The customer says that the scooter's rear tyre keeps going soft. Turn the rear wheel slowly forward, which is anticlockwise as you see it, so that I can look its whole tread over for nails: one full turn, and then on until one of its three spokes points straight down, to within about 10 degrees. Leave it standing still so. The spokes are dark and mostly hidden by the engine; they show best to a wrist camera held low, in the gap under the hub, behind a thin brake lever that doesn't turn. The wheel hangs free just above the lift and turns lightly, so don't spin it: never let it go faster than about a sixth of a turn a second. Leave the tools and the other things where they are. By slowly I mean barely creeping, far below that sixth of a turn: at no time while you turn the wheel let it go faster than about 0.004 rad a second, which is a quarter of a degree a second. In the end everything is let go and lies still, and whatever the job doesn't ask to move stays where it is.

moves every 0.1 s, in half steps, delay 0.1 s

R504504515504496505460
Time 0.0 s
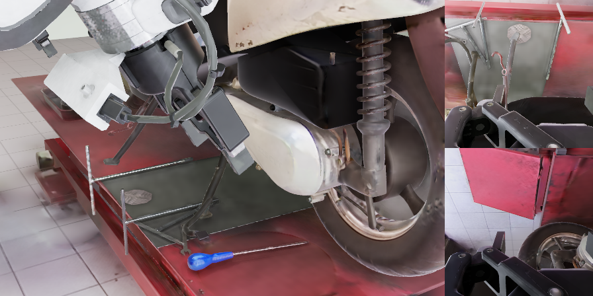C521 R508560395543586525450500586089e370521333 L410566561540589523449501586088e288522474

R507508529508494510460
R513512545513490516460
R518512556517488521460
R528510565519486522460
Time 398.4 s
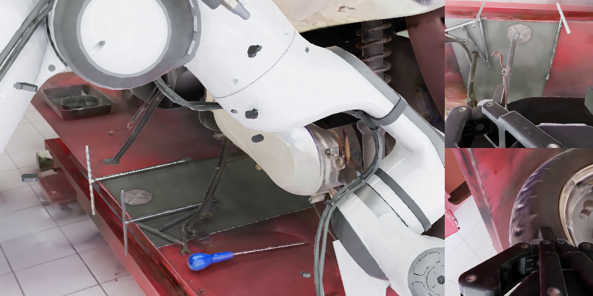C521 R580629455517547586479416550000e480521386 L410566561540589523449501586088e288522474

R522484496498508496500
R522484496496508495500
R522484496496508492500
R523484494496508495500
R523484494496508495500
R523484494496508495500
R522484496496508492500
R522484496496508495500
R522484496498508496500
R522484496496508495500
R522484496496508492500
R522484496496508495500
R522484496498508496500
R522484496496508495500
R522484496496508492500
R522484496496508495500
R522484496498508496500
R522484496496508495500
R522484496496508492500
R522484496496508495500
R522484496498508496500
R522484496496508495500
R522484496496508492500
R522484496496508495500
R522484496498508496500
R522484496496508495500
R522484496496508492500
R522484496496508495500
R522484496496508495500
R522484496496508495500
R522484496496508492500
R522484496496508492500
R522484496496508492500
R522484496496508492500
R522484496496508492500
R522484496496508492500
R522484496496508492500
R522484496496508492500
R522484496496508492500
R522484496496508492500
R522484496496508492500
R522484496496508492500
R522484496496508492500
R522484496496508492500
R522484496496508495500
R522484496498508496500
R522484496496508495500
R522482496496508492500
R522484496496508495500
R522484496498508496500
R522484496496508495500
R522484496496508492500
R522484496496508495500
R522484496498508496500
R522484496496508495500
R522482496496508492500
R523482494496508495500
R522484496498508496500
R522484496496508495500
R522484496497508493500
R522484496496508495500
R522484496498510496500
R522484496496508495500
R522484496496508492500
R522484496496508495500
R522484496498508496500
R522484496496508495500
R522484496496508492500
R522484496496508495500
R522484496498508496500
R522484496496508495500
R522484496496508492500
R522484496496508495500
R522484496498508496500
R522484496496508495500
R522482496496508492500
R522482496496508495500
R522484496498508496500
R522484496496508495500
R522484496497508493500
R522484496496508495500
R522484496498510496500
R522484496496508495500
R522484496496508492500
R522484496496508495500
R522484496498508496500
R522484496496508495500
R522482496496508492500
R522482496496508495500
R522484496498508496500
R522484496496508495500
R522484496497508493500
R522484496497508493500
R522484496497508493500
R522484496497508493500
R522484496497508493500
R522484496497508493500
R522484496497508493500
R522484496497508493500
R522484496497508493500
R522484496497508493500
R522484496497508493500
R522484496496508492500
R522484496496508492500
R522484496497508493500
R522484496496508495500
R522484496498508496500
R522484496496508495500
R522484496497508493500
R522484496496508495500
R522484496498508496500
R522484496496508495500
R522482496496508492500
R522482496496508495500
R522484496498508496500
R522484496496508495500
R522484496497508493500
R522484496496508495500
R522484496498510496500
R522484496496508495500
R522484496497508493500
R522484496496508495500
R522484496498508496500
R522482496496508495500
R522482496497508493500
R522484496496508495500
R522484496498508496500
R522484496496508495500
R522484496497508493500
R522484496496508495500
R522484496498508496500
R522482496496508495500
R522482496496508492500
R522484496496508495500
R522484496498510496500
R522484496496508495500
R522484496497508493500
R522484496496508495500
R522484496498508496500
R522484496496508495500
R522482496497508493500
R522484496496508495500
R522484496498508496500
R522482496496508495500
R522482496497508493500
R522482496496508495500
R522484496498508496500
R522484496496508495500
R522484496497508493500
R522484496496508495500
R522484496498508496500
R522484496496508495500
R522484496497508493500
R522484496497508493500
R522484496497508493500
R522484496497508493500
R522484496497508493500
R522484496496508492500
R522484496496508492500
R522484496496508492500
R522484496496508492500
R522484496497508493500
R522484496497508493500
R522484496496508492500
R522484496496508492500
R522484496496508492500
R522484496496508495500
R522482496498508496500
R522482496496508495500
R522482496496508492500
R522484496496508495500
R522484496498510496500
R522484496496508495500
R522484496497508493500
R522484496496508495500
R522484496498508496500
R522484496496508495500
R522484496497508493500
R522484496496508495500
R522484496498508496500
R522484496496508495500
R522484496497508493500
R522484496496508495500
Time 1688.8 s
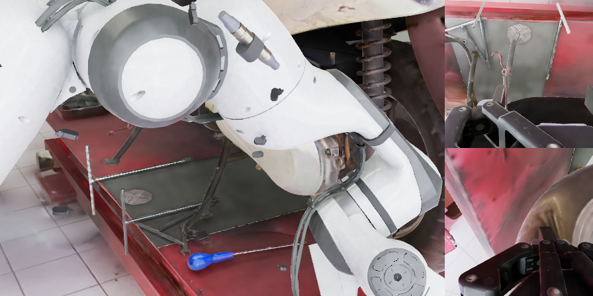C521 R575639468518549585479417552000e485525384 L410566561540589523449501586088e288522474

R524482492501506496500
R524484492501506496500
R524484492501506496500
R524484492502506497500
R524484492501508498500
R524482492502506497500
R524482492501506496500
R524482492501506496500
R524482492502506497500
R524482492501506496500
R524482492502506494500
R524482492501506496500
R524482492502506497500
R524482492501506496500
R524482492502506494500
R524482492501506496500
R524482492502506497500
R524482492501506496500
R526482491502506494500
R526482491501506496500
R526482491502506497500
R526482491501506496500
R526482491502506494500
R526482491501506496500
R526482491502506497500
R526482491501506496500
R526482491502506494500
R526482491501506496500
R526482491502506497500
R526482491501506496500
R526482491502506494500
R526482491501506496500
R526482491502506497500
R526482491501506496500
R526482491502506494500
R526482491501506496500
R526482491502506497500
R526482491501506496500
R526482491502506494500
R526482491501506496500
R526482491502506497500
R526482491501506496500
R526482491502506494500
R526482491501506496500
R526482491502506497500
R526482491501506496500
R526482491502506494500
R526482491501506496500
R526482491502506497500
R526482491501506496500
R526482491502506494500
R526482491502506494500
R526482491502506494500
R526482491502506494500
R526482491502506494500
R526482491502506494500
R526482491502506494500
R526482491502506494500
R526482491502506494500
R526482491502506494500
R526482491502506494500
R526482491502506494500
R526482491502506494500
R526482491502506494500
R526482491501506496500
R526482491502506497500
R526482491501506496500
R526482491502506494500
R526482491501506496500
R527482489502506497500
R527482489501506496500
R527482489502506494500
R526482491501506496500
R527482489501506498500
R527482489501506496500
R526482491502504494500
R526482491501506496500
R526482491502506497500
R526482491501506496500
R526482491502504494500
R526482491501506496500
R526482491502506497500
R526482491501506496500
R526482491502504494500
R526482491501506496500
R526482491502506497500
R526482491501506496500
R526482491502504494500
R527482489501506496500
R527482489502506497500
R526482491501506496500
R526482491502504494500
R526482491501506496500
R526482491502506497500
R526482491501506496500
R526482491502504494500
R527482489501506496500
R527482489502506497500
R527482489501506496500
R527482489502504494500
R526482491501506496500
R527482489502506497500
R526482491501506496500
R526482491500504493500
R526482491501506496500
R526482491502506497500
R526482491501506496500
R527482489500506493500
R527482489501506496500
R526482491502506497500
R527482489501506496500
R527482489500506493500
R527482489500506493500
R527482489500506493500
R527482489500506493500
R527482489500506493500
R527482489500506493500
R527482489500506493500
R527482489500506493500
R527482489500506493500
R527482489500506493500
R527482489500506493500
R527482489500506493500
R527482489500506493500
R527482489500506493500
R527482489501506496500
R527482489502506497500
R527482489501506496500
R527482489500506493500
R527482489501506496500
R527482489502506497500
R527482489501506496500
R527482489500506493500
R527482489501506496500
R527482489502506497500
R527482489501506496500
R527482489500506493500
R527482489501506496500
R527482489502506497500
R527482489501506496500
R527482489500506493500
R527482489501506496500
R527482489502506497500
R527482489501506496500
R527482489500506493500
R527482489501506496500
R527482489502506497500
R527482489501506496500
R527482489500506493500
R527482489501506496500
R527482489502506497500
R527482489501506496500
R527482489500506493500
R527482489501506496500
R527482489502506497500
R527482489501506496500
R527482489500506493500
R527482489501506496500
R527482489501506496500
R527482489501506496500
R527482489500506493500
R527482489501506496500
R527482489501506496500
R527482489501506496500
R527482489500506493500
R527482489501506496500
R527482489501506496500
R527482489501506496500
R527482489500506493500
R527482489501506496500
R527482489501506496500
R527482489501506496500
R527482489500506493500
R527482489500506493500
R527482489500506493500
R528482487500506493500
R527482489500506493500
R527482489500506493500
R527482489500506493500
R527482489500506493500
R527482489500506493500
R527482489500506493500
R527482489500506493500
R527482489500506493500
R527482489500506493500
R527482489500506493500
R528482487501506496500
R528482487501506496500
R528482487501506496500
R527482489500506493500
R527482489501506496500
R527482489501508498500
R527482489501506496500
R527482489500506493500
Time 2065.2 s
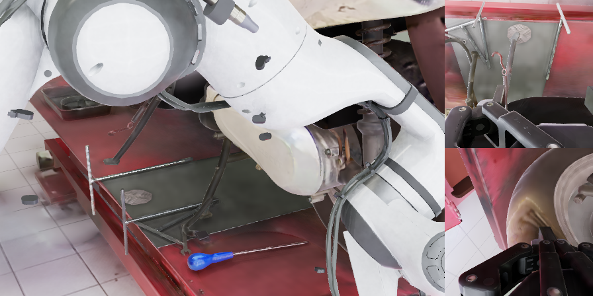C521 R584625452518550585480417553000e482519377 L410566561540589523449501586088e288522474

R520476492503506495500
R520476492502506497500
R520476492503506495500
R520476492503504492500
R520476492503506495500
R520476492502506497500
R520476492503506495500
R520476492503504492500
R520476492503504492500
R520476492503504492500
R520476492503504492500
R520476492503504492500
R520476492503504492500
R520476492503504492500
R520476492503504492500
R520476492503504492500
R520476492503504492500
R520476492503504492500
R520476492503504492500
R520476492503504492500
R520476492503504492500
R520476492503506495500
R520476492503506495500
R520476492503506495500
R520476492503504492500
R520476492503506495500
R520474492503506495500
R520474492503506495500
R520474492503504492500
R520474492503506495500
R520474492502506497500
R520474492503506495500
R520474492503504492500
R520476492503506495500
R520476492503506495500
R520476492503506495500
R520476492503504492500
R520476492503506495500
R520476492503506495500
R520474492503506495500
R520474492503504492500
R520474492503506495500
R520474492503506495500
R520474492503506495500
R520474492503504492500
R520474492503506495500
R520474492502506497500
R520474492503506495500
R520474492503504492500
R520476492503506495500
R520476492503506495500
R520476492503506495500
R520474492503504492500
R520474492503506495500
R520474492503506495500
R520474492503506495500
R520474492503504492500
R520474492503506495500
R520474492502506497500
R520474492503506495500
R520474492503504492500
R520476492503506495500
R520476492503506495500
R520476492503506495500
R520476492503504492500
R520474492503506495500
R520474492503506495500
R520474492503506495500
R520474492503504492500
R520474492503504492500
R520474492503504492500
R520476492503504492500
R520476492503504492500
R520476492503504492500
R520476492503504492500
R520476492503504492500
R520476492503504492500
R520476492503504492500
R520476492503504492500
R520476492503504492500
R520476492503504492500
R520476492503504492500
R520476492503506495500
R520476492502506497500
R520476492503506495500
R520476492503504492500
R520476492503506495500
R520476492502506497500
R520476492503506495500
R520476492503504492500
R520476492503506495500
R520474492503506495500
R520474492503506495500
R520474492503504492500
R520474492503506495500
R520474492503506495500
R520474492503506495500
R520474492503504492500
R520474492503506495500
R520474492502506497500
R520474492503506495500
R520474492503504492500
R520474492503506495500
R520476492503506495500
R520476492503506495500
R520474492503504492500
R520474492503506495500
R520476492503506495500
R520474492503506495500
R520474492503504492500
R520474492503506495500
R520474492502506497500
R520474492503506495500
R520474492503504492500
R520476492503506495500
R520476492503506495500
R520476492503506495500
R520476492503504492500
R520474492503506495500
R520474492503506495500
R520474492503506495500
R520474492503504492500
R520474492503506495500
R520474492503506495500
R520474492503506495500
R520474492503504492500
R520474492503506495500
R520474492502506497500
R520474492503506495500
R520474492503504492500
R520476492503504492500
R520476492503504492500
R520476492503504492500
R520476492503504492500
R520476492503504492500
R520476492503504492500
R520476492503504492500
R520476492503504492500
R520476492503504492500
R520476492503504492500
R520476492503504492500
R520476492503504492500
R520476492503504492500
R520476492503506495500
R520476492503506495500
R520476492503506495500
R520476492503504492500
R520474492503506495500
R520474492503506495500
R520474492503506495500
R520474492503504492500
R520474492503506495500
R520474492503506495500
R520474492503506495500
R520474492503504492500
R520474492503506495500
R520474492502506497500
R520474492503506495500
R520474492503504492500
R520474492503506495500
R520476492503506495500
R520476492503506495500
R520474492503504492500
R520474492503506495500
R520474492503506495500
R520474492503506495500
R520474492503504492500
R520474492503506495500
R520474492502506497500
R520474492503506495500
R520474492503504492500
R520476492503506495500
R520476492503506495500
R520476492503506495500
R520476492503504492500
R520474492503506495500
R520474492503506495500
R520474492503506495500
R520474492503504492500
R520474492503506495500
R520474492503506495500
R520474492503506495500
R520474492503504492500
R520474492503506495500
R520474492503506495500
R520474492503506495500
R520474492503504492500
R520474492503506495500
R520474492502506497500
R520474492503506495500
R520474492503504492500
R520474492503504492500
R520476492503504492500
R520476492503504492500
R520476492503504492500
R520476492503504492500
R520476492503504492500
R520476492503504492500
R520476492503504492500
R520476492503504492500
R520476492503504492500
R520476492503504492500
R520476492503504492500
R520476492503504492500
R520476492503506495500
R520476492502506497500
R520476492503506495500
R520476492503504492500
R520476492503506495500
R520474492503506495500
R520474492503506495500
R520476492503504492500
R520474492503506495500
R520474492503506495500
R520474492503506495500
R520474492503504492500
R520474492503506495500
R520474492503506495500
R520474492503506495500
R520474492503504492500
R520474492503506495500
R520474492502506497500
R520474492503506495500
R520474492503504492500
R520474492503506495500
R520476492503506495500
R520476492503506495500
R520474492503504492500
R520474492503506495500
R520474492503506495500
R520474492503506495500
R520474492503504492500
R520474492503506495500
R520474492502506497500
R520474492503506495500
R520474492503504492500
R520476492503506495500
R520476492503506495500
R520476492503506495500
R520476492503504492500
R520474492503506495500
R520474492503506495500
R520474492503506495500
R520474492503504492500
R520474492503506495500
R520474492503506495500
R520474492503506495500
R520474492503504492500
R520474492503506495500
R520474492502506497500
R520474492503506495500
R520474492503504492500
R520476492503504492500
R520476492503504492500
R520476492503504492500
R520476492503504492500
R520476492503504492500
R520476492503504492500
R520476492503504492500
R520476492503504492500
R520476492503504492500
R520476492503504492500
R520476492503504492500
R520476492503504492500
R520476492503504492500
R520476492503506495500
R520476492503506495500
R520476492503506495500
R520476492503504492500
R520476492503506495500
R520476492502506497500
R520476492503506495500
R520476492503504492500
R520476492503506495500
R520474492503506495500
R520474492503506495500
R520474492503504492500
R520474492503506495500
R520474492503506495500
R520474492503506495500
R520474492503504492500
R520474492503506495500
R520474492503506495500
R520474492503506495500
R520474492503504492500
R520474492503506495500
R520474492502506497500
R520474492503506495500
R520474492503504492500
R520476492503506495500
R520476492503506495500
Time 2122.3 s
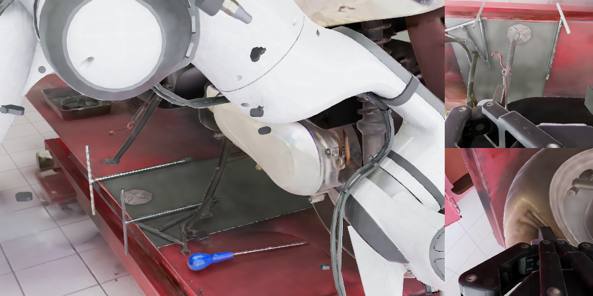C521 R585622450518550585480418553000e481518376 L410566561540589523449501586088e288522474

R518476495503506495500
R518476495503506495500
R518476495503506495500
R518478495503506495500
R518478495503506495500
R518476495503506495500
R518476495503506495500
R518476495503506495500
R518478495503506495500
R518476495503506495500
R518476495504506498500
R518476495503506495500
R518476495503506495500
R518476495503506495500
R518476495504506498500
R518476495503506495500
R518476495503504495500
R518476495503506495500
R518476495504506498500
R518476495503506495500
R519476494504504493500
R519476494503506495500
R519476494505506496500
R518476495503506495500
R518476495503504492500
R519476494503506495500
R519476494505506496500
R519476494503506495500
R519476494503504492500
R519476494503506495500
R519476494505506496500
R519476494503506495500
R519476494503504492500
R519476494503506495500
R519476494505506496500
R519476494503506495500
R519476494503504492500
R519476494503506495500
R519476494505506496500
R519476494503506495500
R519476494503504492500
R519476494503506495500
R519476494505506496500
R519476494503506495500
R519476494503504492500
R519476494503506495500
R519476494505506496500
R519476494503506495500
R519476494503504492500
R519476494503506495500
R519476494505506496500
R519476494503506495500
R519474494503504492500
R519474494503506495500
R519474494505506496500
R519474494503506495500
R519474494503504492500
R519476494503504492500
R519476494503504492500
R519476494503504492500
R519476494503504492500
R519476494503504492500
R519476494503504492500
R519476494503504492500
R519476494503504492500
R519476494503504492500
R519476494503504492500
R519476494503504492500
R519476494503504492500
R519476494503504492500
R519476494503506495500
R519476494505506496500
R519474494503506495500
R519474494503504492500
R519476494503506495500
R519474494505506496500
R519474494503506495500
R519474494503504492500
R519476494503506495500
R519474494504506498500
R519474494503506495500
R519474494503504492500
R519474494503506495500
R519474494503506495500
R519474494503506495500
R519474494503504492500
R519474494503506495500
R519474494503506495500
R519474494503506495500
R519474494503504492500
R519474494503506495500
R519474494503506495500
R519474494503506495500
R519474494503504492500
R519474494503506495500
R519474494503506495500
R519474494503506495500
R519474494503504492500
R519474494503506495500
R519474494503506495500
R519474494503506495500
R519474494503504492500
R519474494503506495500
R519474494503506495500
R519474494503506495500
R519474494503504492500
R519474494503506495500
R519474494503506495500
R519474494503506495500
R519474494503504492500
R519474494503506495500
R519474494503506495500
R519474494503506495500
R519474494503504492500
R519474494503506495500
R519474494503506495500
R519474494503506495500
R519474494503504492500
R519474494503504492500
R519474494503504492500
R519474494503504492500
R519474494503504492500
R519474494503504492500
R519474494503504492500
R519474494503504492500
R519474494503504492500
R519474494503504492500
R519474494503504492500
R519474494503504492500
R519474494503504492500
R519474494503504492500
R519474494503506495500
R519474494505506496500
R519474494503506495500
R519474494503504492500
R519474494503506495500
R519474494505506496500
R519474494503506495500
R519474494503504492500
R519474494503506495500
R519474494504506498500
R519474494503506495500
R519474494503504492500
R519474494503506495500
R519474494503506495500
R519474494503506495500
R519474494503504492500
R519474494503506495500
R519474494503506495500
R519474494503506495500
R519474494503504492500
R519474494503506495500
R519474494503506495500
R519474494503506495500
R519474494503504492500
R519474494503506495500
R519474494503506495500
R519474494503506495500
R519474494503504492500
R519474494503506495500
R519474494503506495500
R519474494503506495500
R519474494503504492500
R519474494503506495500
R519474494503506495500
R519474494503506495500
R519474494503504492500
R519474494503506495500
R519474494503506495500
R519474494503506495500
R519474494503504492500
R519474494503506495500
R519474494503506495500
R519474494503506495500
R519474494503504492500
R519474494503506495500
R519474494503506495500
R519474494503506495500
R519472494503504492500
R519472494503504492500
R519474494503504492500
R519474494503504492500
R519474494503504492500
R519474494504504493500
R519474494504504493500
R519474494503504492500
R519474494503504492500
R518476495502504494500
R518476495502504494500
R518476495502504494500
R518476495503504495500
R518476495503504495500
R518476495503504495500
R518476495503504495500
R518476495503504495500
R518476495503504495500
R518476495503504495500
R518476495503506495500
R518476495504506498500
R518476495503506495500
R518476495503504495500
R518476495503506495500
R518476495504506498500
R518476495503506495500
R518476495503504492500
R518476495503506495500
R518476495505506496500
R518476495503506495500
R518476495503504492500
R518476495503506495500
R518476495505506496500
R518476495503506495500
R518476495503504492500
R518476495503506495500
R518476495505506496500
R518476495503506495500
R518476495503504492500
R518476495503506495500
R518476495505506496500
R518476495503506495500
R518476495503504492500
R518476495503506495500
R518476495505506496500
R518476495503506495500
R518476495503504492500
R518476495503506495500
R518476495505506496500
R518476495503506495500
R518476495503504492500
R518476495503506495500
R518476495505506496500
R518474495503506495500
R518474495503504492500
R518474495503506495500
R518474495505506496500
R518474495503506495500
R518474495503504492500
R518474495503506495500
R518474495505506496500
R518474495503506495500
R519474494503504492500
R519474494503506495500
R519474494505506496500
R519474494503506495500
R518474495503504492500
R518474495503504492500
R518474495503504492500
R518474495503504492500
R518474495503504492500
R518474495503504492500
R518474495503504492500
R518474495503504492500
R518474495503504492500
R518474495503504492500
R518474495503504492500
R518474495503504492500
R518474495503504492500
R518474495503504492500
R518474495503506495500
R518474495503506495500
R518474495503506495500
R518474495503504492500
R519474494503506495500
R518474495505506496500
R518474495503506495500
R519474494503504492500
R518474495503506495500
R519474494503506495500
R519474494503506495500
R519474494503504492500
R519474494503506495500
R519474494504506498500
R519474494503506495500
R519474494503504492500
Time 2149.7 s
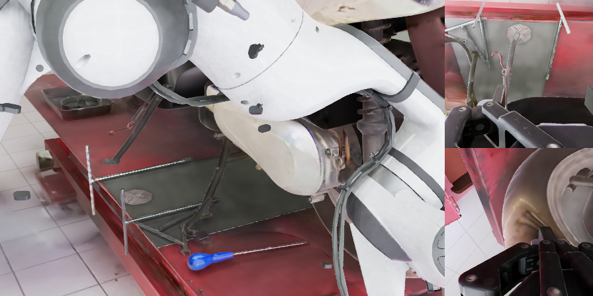C521 R585620450518550585480418553000e480517376 L410566561540589523449501586088e288522474

R519474494503506495500
R519474494503506495500
R519474494503506495500
R519474494503504492500
R519474494503506495500
R519474494503506495500
R519474494503506495500
R519474494503504492500
R519474494503506495500
R519474494503506495500
R519474494503506495500
R519474494503504492500
R519474494503506495500
R519474494503506495500
R519474494503506495500
R519474494503504492500
R519474494503506495500
R519474494503506495500
R519474494503506495500
R519474494503504492500
R519474494503506495500
R519474494503506495500
R519474494503506495500
R519474494503504492500
R519474494503506495500
R519474494503506495500
R519474494503506495500
R519474494503504492500
R519472494503506495500
R519472494503506495500
R519474494503506495500
R519474494503504492500
R519474494503504492500
R518474495503504492500
R518474495503504492500
R518474495503504492500
R518474495503504492500
R518474495503504492500
R518474495503504492500
R518474495503504492500
R518474495503504492500
R518474495503504492500
R518474495503504492500
R518474495503504492500
R518474495503504492500
R518474495503506495500
R518474495503506495500
R519474494503506495500
R519474494503504492500
R519474494503506495500
R518474495503506495500
R519474494503506495500
R518474495503504492500
R518474495503506495500
R518474495505506496500
R519474494503506495500
R519474494503504492500
R519474494503506495500
R519474494503506495500
R519474494503506495500
R519474494503504492500
R519474494503506495500
R519474494505506496500
R519474494503506495500
R519474494503504492500
R519474494503506495500
R519474494502506497500
R519474494503506495500
R518474495503504492500
R518474495503506495500
R518474495503506495500
R518474495503506495500
R518474495503504492500
R518474495503506495500
R518474495503506495500
R518474495503506495500
R518474495503504492500
R519474494503506495500
R519474494503506495500
R519474494503506495500
R519474494503504492500
R519474494503506495500
R519474494503506495500
R519474494503506495500
R519474494503504492500
R519474494503506495500
R519474494503506495500
R519474494503506495500
R519472494503504492500
R519472494503506495500
R519472494505506496500
R518474495503506495500
R518474495503504492500
R518474495502504494500
R518474495502504494500
R518474495502504494500
R518476495503504495500
R518476495503504495500
R518476495503504495500
R517476497503504495500
R517476497503504495500
R518476495503504495500
R517476497503504495500
R517476497503504495500
R517476497503504495500
R517476497503504495500
R518476495503506495500
R517476497504506498500
R518476495503506495500
R518476495503504495500
R518476495503506495500
R518476495504506498500
R518476495503506495500
R518476495503504495500
R518476495503506495500
R518476495504506498500
R518476495503506495500
R518476495504504493500
R518476495503506495500
R518476495505506496500
R518476495503506495500
R518476495503504492500
R518476495503506495500
R518476495505506496500
R518476495503506495500
R518476495503504492500
R518476495503506495500
R518476495505506496500
R518476495503506495500
R518476495503504492500
R518476495503506495500
R518476495505506496500
R518476495503506495500
R518476495503504492500
R518476495503506495500
R518476495505506496500
R518476495503506495500
R518476495503504492500
R518476495503506495500
R518476495505506496500
R518476495503506495500
R518474495503504492500
R518476495503506495500
R518476495505506496500
R518474495503506495500
R518474495503504492500
R518474495503506495500
R518474495505506496500
R518474495503506495500
R518474495503504492500
R518474495503506495500
R518474495505506496500
R518474495503506495500
R518474495503504492500
R518474495503504492500
R518474495503504492500
R518474495503504492500
R518474495503504492500
R518474495503504492500
R518474495503504492500
R518474495503504492500
R518474495503504492500
R518474495503504492500
R518474495503504492500
R518474495503504492500
R518474495503504492500
R518474495503504492500
R518474495503506495500
R518474495505506496500
R518474495503506495500
R518474495503504492500
R518474495503506495500
R518474495505506496500
R518474495503506495500
R518474495503504492500
R518474495503506495500
R518474495505506496500
R518474495503506495500
R518474495503504492500
R518474495503506495500
R518474495505506496500
R518474495503506495500
R518474495503504492500
R518474495503506495500
R518474495505506496500
R518474495503506495500
R518474495503504492500
R518474495503506495500
R518474495505506496500
R518474495503506495500
R518474495503504492500
R518474495503506495500
R518474495505506496500
R518474495503506495500
R518474495503504492500
R518474495503506495500
R518474495505506496500
R518474495503506495500
R518474495503504492500
R518474495503506495500
R518474495505506496500
R518474495503506495500
R518472495503504492500
R518474495503506495500
R518474495505506496500
R518474495503506495500
R518474495503504492500
R518474495503506495500
R518472495505506496500
R518472495503506495500
R518472495503504492500
R518474495503506495500
R518474495504506498500
R518474495503506495500
R518474495503504492500
R518474495503504492500
R518474495503504492500
R518474495503504492500
R518474495503504492500
R518474495503504492500
R518474495503504492500
R518474495503504492500
R518474495503504492500
R518474495503504492500
R518474495503504492500
R518474495503504492500
R518474495503504492500
R518474495503504492500
R518474495503504495500
R518474495505506496500
R518474495503504495500
R518474495503504492500
R518474495503504495500
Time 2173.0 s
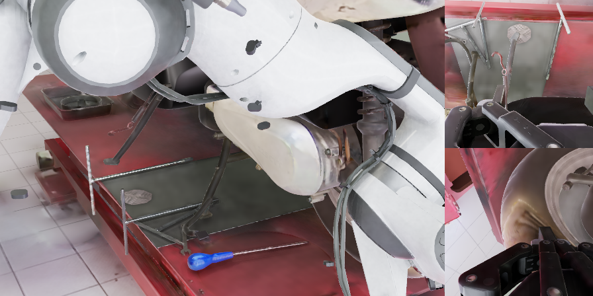C521 R586619449519550585480418553000e480517376 L410566561540589523449501586088e288522474

R518474495505506496500
R518474495503504495500
R518474495503504492500
R518474495503504495500
R518476495504506498500
R518476495503506495500
R518476495503504492500
R518476495503504495500
R518476495503506495500
R518476495503504495500
R518474495503504492500
R518474495503504495500
R518474495503506495500
R518474495503504495500
R518476495503504492500
R518474495503504495500
R518474495505506496500
R518474495503504495500
R518476495503504492500
R518476495503504495500
R518476495505506496500
R518476495503504495500
R518476495503504492500
R518476495503504495500
R518476495505506496500
R518474495503504495500
R518474495503504492500
R518474495503504495500
R518476495505506496500
R518476495503504495500
R518476495503504492500
R518476495503504495500
R518476495504506498500
R518476495503504495500
R518476495503504492500
R518474495503504495500
R518474495503506495500
R518474495503504495500
R518476495503504492500
R518474495503504495500
R518474495503506495500
R518474495503504495500
R518474495503504492500
R518474495503504492500
R518476495503504492500
R518476495503504492500
R518476495503504492500
R518476495503504492500
R518476495503504492500
R518476495503504492500
R518476495503504492500
R518476495503504492500
R518476495503504492500
R518476495503504492500
R518476495503504492500
R518476495503504492500
R518476495503504495500
R518474495505506496500
R518474495503504495500
R518474495503504492500
R518476495503504495500
R518476495505506496500
R517476497503504495500
R518476495503504492500
R518476495503504495500
R517476497505506496500
R518476495503504495500
R518474495503504492500
R518474495503504495500
R518474495505506496500
R518476495503504495500
R517476497503504492500
R517476497503504495500
R517476497504506498500
R517476497503504495500
R517476497503504492500
R517476497503504495500
R518476495503506495500
R518476495503504495500
R518476495503504492500
R518474495503504495500
R518474495503506495500
R518474495503504495500
R517476497503504492500
R518474495503504495500
R518474495503506495500
R518474495503504495500
R518474495503504492500
R518474495503504495500
R517476497505506496500
R517476497503504495500
R517476497503504492500
R517476497503504495500
R518476495505506496500
R518476495503504495500
R517474497503504492500
R517474497503504495500
R518474495505506496500
R517474497503504495500
R517474497503504492500
R517474497503504495500
R518474495504506498500
R518474495503504495500
R518474495503504492500
R517476497503504492500
R517476497503504492500
R517476497503504492500
R517476497503504492500
R517476497503504492500
R517476497503504492500
R517476497503504492500
R517476497503504492500
R517476497503504492500
R517476497503504492500
R517476497503504492500
R517476497503504492500
R517476497503504492500
R517476497503504495500
R517476497503506495500
R517476497503504495500
R517476497503504492500
R517476497503504495500
R517476497503506495500
R517476497503504495500
R517476497503504492500
R518474495503504495500
R517474497503506495500
R517474497503504495500
R517474497503504492500
R518474495503504495500
R518474495503506495500
R518474495503504495500
R517474497503504492500
R517474497503504495500
R517474497505506496500
R517474497503504495500
R517474497503504492500
R517474497503504495500
R517474497505506496500
R517474497503504495500
R518474495503504492500
R518474495503504495500
R517474497505506496500
R517474497503504495500
R517474497503504492500
R517474497503504495500
R517474497505506496500
R517474497503504495500
R517474497503504492500
R517474497503504495500
R517474497505506496500
R517474497503504495500
R517474497503504492500
R517474497503504495500
R517474497505506496500
R517474497503504495500
R517474497503504492500
R517474497503504495500
R518474495505506496500
R517474497503504495500
R517474497503504492500
R517474497503504495500
R517474497504506498500
R517474497503504495500
R517474497503504492500
R517474497503504492500
R517474497503504492500
R517474497503504492500
R517474497503504492500
R517474497503504492500
R517474497503504492500
R517474497503504492500
R517474497503504492500
R517474497503504492500
R517474497503504492500
R517474497503504492500
R517474497503504492500
R517474497503504492500
R517474497503504495500
R517474497505506496500
R517474497503504495500
R517474497503504492500
R517474497503504495500
R517474497505506496500
R517474497503504495500
R517474497503504492500
R517474497503504495500
R517474497505506496500
R517474497503504495500
R518474495503504492500
R518474495503504495500
R517474497505506496500
R517474497503504495500
R517474497503504492500
R517474497503504495500
R517474497505506496500
R517474497503504495500
R517474497503504492500
R517474497503504495500
R517474497505506496500
R517474497503504495500
R517474497503504492500
R517474497503504495500
R517474497505506496500
R517474497503504495500
R517474497503504492500
R517474497503504495500
R517474497505506496500
R517474497503504495500
R517474497503504492500
R517474497503504495500
R517474497505506496500
R517474497503504495500
R518474495503504492500
R518474495503504495500
R517474497505506496500
R517474497503504495500
R517474497504504493500
R517474497503506495500
R517474497504506498500
R517474497503506495500
R517474497503504492500
R517474497503504495500
R517474497503506495500
R517474497503504495500
R517474497503504492500
R517474497503504492500
R517474497503504492500
R517474497503504492500
R517474497503504492500
R517474497503504492500
R517474497503504492500
R517474497503504492500
R517474497503504492500
R517474497503504492500
R517474497503504492500
R517474497503504492500
R517474497503504492500
R517474497503504492500
R517474497503504495500
R517474497505506496500
R517474497503504495500
R517474497503504492500
R517474497503504495500
R517474497505506496500
R517474497503504495500
R517474497503504492500
R517474497503504495500
R517474497505506496500
R517474497503504495500
R518474495503504492500
R517474497503504495500
R517474497505506496500
R517474497503504495500
R517474497503504492500
R517474497503504495500
R517474497505506496500
R517474497503504495500
R517474497503504492500
R517474497503504495500
R517474497505506496500
R517474497503504495500
R517474497503504492500
R517474497503504495500
R517474497505506496500
R517474497503504495500
R518474495504504493500
R518474495503504495500
R518474495505506496500
R517474497503504495500
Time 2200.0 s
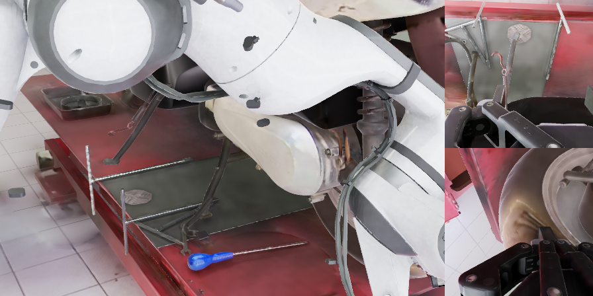C521 R586617448519550585480418553000e479516375 L410566561540589523449501586088e288522474

R517474497503504492500
R517474497503504495500
R517474497504506498500
R517474497503504495500
R517474497503504492500
R517474497503504495500
R517474497503506495500
R517474497503504495500
R517474497503504492500
R517474497503504495500
R517474497505506496500
R517474497503504495500
R517474497503504492500
R517474497503504495500
R517474497505506496500
R517474497503504495500
R517474497503504492500
R517474497503504492500
R517474497503504492500
R517474497503504492500
R517474497503504492500
R517474497503504492500
R517474497503504492500
R517474497503504492500
R517474497503504492500
R517474497503504492500
R517474497503504492500
R517474497503504492500
R517474497503504492500
R517474497503504492500
R517474497503504495500
R517474497505506496500
R517474497503504495500
R517474497503504492500
R517474497503504495500
R517474497505506496500
R517474497503504495500
R517474497503504492500
R517474497503504495500
R517474497505506496500
R517474497503504495500
R517474497503504492500
R517474497503504495500
R517474497505506496500
R517474497503504495500
R517474497503504492500
R517474497503504495500
R517474497504506498500
R517474497503504495500
R517474497503504492500
R517474497503504495500
R517474497505506496500
R517474497503504495500
R517474497503504492500
R517474497503504495500
R517474497505506496500
R517474497503504495500
R517474497503504492500
R517474497503504495500
R517474497505506496500
R517474497503504495500
R517474497503504492500
R517474497503504495500
R517474497505506496500
R517474497503504495500
R517474497503504492500
R517474497503504495500
R517474497505506496500
R517474497503504495500
R517474497503504492500
R517474497503504495500
R517474497505506496500
R517474497503504495500
R517474497503504492500
R517474497503504495500
R517474497505506496500
R517474497503504495500
R517474497504504493500
R517474497504504493500
R517474497504504493500
R517474497504504493500
R517474497504504493500
R517474497503504492500
R517474497503504492500
R517476497503504492500
R517476497503504492500
R517476497503504492500
R517476497503504492500
R517476497503504492500
R517476497503504492500
R517476497503504492500
R517474497503504495500
R517474497504506498500
R517474497503504495500
R517474497503504492500
R517474497503504495500
R517476497503506495500
R517476497503504495500
R517476497503504492500
R517476497503504495500
R517474497505506496500
R517474497503504495500
R517474497503504492500
R517474497503504495500
R517474497505506496500
R517474497503504495500
R517474497503504492500
R517474497503504495500
R517474497505506496500
R517474497503504495500
R517474497503504492500
R517474497503504495500
R517474497505506496500
R517474497503504495500
R517474497503504492500
R517474497503504495500
R517474497505506496500
R517474497503504495500
R517474497503504492500
R517474497503504495500
R517476497505506496500
R517474497503504495500
R517474497504504493500
R517474497503504495500
R517474497505506496500
R517474497503504495500
R517474497504504493500
R517474497503504495500
R517474497504506498500
R517476497503504495500
R517476497503504492500
R517476497503504495500
R517474497503506495500
R517474497503504495500
R517474497503504492500
R517474497503504495500
R517476497505506496500
R517474497503504495500
R517474497503504492500
R517474497503504492500
R517476497503504492500
R517476497503504492500
R517476497503504492500
R517476497503504492500
R517476497503504492500
R517476497503504492500
R517476497503504492500
R517476497503504492500
R517476497503504492500
R517476497503504492500
R517476497503504492500
R517476497503504492500
R517474497503504495500
R517474497505506496500
R517474497503504495500
R517474497503504492500
R517474497503504495500
R517474497505506496500
R517476497503504495500
R517476497503504492500
R517476497503504495500
R517474497505506496500
R517474497503504495500
R517474497503504492500
R517474497503504495500
R517474497505506496500
R517474497503504495500
R517474497503504492500
R517474497503504495500
R517474497505506496500
R517474497503504495500
R517474497504504493500
R517474497503504495500
R517474497505506496500
R517476497503504495500
R517476497504504493500
R517476497503504495500
R517474497504506498500
R517474497503504495500
R517474497503504492500
R517474497503504495500
R517476497505506496500
R517476497503504495500
R517476497503504492500
R517474497503504495500
R517474497505506496500
R517474497503504495500
R517474497503504492500
R517474497503504495500
R517474497505506496500
R517476497503504495500
R517476497503504492500
R517476497503504495500
R517474497505506496500
R517474497503504495500
R517474497503504492500
R517474497503504495500
R517474497505506496500
R517474497503504495500
R517474497503504492500
R517474497503504492500
R517476497504504493500
R517476497504504493500
R517476497504504493500
R517476497504504493500
R517476497504504493500
R517476497504504493500
R517476497504504493500
R517476497504504493500
R517476497504504493500
R517476497504504493500
R517476497504504493500
R517476497504504493500
R517476497503504495500
R517474497505506496500
R517474497503504495500
R517474497504504493500
R517474497503504495500
R517474497505506496500
R517476497503504495500
R517476497504504493500
R517476497503504495500
R517474497505506496500
R517474497503504495500
R517474497504504493500
R517474497503504495500
R517474497504506498500
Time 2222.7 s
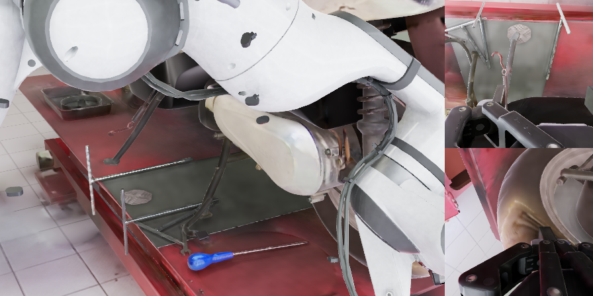C521 R586616448519550585480418553000e479516375 L410566561540589523449501586088e288522474

R517476497503504495500
R517476497503504492500
R517476497503504495500
R517474497503506495500
R517474497503504495500
R517474497503504492500
R517474497503504495500
R517474497505506496500
R517476497503504495500
R517476497503504492500
R517476497503504495500
R517476497505506496500
R517474497503504495500
R517474497503504492500
R517474497503504495500
R517474497505506496500
R517476497503504495500
R517476497503504492500
R517476497503504495500
R517476497505506496500
R517474497503504495500
R517474497503504492500
R517474497503504495500
R517474497505506496500
R517476497503504495500
R517476497503504492500
R517476497503504495500
R517474497505506496500
R517474497503504495500
R517474497503504492500
R517474497503504495500
R517474497505506496500
R517476497503504495500
R517474497504504493500
R517476497504504493500
R517476497504504493500
R517476497504504493500
R517476497504504493500
R517476497504504493500
R517476497504504493500
R517476497504504493500
R517476497504504493500
R517476497504504493500
R517476497504504493500
R517476497504504493500
R517476497504504493500
R516476498504504493500
R517476497503504495500
R517474497504506498500
R517474497503504495500
R516474498503504492500
R517476497503504495500
R517476497505506496500
R517476497503504495500
R517476497503504492500
R517476497503504495500
R517474497505506496500
R517474497503504495500
R517474497503504492500
R517474497503504495500
R517476497505506496500
R517476497503504495500
R517476497503504492500
R517474497503504495500
R517474497505506496500
R517474497503504495500
R516474498503504492500
R516474498503504495500
R516474498505506496500
R517476497503504495500
R517474497503504492500
R517474497503504495500
R517474497505506496500
R517474497503504495500
R516474498503504492500
R516474498503504495500
R516476498505506496500
R516474498503504495500
R516474498503504492500
R516474498503504495500
R517474497505506496500
R517474497503504495500
R517474497503504492500
R517474497503504495500
R517474497505506496500
R516474498503504495500
R516476498504504493500
R516476498503504495500
R516474498504506498500
R516474498503504495500
R517474497503504492500
R517474497503504495500
R516474498505506496500
R516474498503504495500
R516476498503504492500
R516476498503504492500
R516476498503504492500
R516476498503504492500
R516476498503504492500
R516476498503504492500
R516476498503504492500
R516476498503504492500
R516476498503504492500
R516476498503504492500
R516476498503504492500
R516476498503504492500
R516476498503504492500
R516476498503504492500
R516474498503504495500
R516474498505506496500
R516474498503504495500
R516474498503504492500
R516474498503504495500
R517474497505506496500
R516474498503504495500
R516474498503504492500
R516474498503504495500
R517474497505506496500
R516474498503504495500
R516474498503504492500
R516474498503504495500
R516474498505506496500
R517474497503504495500
R517474497503504492500
R517474497503504495500
R517474497505506496500
R516474498503504495500
R516474498504504493500
R516474498503504495500
R516474498505506496500
R516474498503504495500
R516474498504504493500
R517474497503504495500
R517474497505506496500
R517474497503504495500
R516474498504504493500
R516474498503504495500
R516474498505506496500
R516474498503504495500
R516474498504504493500
R516474498503504495500
R516474498505506496500
R516474498503504495500
R517474497504504493500
R517474497503504495500
R517474497505506496500
R517474497503504495500
R516474498504504493500
R516474498503504495500
R516474498504506498500
R516474498503504495500
R516474498503504492500
R516474498503504495500
R517474497503506495500
R517474497503504495500
R517474497503504492500
R516474498503504492500
R516474498503504492500
R516474498503504492500
R516474498503504492500
R516474498503504492500
R516474498503504492500
R516474498503504492500
R516474498503504492500
R516474498503504492500
R516474498503504492500
R516474498503504492500
R516474498503504492500
R516474498503504492500
R516474498503504495500
R516474498505506496500
R516474498503504495500
R516474498503504492500
R516474498503504495500
R516474498505506496500
R516474498503504495500
R516474498503504492500
R516474498503504495500
R516474498505506496500
R516474498503504495500
R516474498503504492500
R516474498503504495500
R516474498505506496500
R516474498503504495500
R516474498503504492500
R517474497503504495500
R517474497505506496500
R517474497503504495500
R516474498503504492500
R516474498503504495500
R516474498505506496500
R516474498503504495500
R516474498503504492500
R516474498503504495500
R516474498505506496500
R516474498503504495500
R516474498503504492500
R516474498503504495500
R517474497505506496500
R516474498503504495500
R516474498504504493500
R516474498503504495500
R516474498505506496500
R516474498503504495500
R516474498504504493500
R516474498503504495500
R516474498505506496500
R517474497503504495500
R517474497504504493500
R517474497503504495500
R516474498505506496500
R516474498503504495500
R516474498503504492500
R516474498503504495500
R516474498504506498500
R516474498503504495500
R516474498503504492500
R516474498503504492500
R516474498503504492500
R516474498503504492500
R516474498503504492500
R516474498503504492500
R516474498503504492500
R516474498503504492500
R516474498503504492500
R516474498503504492500
R516474498503504492500
R516474498503504492500
R516474498503504492500
R516474498503504492500
R516474498503504495500
R516474498505506496500
R516474498503504495500
R516474498503504492500
R516474498503504495500
R516474498505506496500
R516474498503504495500
R516474498503504492500
R516474498503504495500
R516474498505506496500
R516474498503504495500
R516474498503504492500
R516474498503504495500
R516474498505506496500
R516474498503504495500
R516474498503504492500
R516474498503504495500
R516474498505506496500
R516474498503504495500
R516474498503504492500
R516474498503504495500
R516474498505506496500
R516474498503504495500
R516474498503504492500
R516474498503504495500
R516474498505506496500
R516474498503504495500
R516472498503504492500
R516474498503504495500
R516474498505506496500
R516474498503504495500
R516474498504504493500
